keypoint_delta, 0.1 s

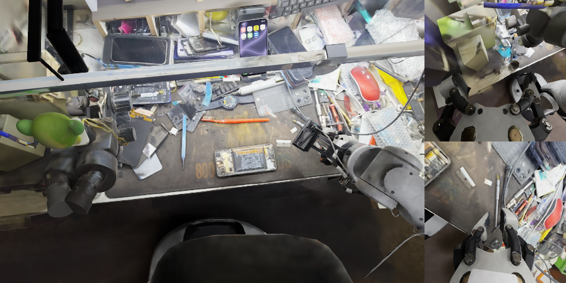R 287 788 191, -19 85 50, 52 -35 78, 21. L -451 566 30, 25 60 76, 95 0 -31, 120. Camera 836, 0 97 23, 100 0 0

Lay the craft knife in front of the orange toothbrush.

R506502495502503498509500503
